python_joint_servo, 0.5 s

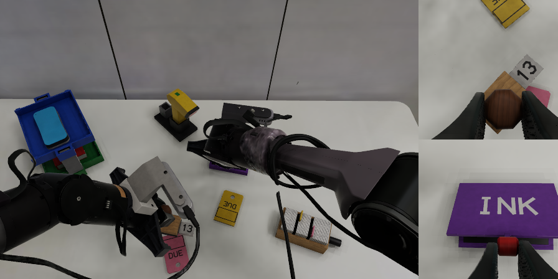R joints 46 123 -89 -36 47 78, 407 -33 77, 48 -9 -87, -19 -98 -1, 13. L joints -32 81 -40 -25 27 45, 247 96 135, 27 -43 -86, -85 -53 -1, 24. Camera -2 20 688, 59 -1 -80, -2 -100 0
right.servo_j([0.797, 2.155, -1.558, -0.633, 0.821, 1.364])
right.gripper.move(0.013)
left.servo_j([-0.565, 1.414, -0.707, -0.437, 0.474, 0.781])
left.gripper.move(0.024)

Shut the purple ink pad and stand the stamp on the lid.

right.servo_j([0.829, 2.166, -1.464, -0.725, 0.753, 1.495])
right.gripper.move(0.000)
left.gripper.move(0.000)
